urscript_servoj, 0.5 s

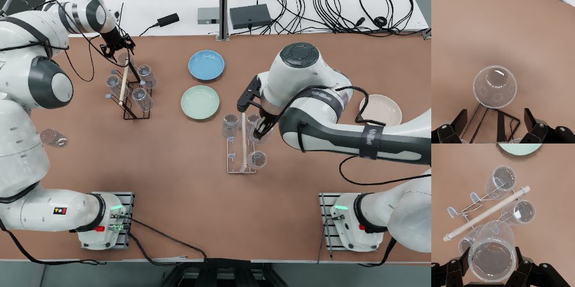R joints 43 -10 13 -132 1 123 -3, 275 -127 270, 0 0 -100, 84 -54 0, 68. L joints -2 45 2 -74 -4 116 -29, 730 504 124, -3 -1 -100, 49 -87 -1, 89. Camera -10 29 936, 32 2 -95, 0 -100 -2
servoj([0.7426, -0.1767, 0.2223, -2.3000, 0.0251, 2.1432, -0.0477]) # right
rq_move(59) # right
servoj([-0.0364, 0.7907, 0.0394, -1.2994, -0.0705, 2.0278, -0.5031]) # left
rq_move(1) # left

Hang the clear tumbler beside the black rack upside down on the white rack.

servoj([0.7428, -0.1623, 0.2256, -2.3536, 0.0202, 2.2234, -0.0333]) # right
rq_move(172) # right
servoj([-0.0253, 0.8839, 0.0414, -1.2337, -0.0780, 2.0547, -0.4887]) # left
rq_move(0) # left
